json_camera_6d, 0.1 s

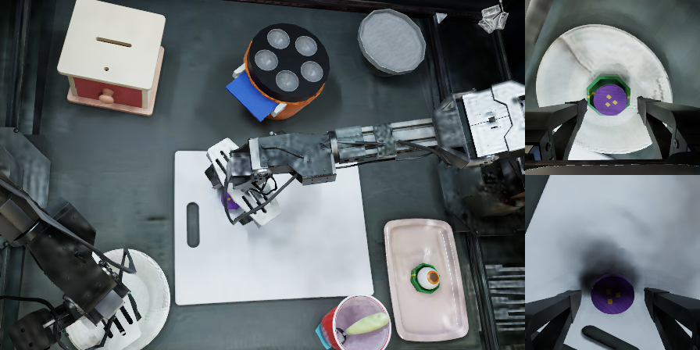R -59 46 869, -23 31 92, 57 81 -13, 62. L -235 191 750, -23 30 93, -57 -81 12, 53. Camera 854, 23 -31 -92
{"right": {"position": [-0.059, 0.046, 0.869], "rotation": [0.788, -0.497, 0.364, 0.571, 0.810, -0.130], "gripper": 0.062}, "left": {"position": [-0.235, 0.191, 0.750], "rotation": [-0.791, 0.497, -0.357, -0.568, -0.814, 0.125], "gripper": 0.053}}

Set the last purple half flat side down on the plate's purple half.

{"right": {"position": [-0.059, 0.041, 0.863], "rotation": [0.786, -0.490, 0.376, 0.568, 0.813, -0.128], "gripper": 0.062}, "left": {"position": [-0.235, 0.191, 0.750], "rotation": [-0.790, 0.497, -0.358, -0.568, -0.814, 0.124], "gripper": 0.053}}
